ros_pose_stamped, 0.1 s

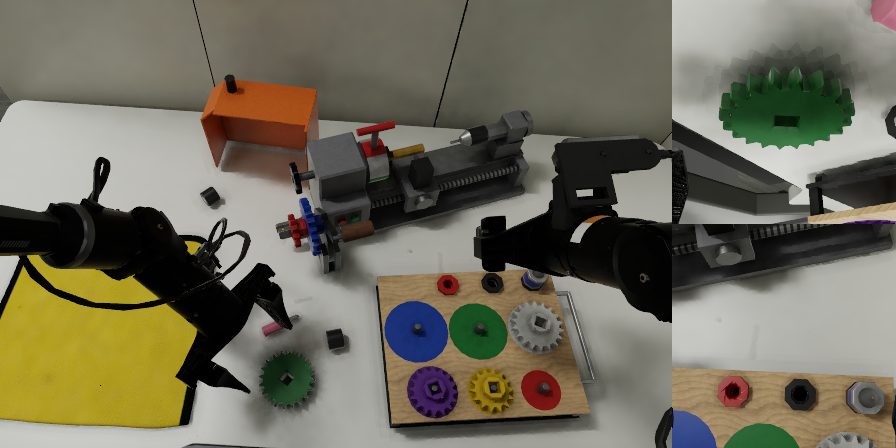R 299 -246 210, 56 14 -81, 17 -98 -5, 91. L 189 52 66, -25 -51 -83, 89 -45 1, 88. Camera 6 -54 708, 51 3 -86, 6 -100 0
right_pose: {position: {x: 0.2992, y: -0.2461, z: 0.2105}, orientation: {x: -0.950, y: -0.073, z: -0.300, w: 0.050}}
right_gripper: {position: 0.0915}
left_pose: {position: {x: 0.1887, y: 0.0519, z: 0.0662}, orientation: {x: 0.815, y: 0.500, z: -0.248, w: 0.158}}
left_gripper: {position: 0.0876}

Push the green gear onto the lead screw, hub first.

right_pose: {position: {x: 0.3002, y: -0.2461, z: 0.2124}, orientation: {x: -0.949, y: -0.071, z: -0.303, w: 0.051}}
right_gripper: {position: 0.0926}
left_pose: {position: {x: 0.1870, y: 0.0492, z: 0.0634}, orientation: {x: 0.814, y: 0.499, z: -0.250, w: 0.158}}
left_gripper: {position: 0.0874}
